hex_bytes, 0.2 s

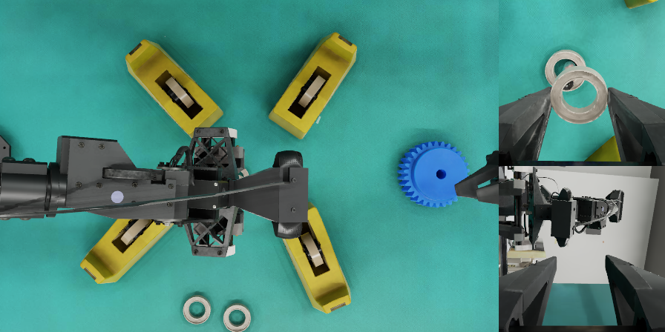R 239 488 -16, -96 -12 -24, 14 -99 -7, 37. L -25 638 -17, 24 97 -1, -2 0 -100, 39. Camera 722, 0 100 2, 100 0 0

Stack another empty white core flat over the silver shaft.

8008008008008008006F280A7AF82C80080080082C
